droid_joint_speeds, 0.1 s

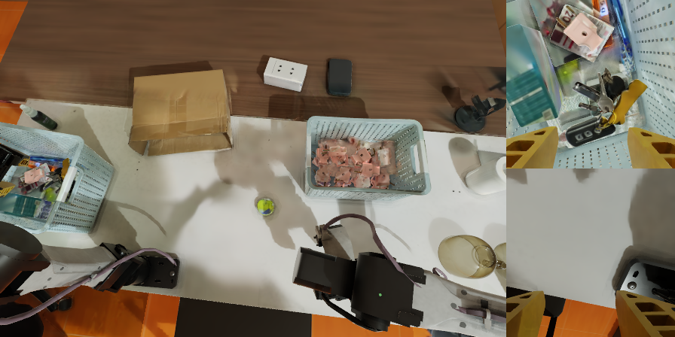R joints 79 67 47 -71 0 64, 29 -148 98, -1 -1 -100, 27 -96 1, 49. L joints 56 91 79 -67 4 -12, 188 574 158, 15 12 -98, 92 -37 10, 46. Camera 53 0 719, 31 6 -95, 8 -100 -4

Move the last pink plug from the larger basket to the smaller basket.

[0.00, 0.00, 0.00, 0.00, 0.00, 0.00, 0.47, -0.06, 0.07, 0.05, 0.15, -0.14, -0.77, 0.50]
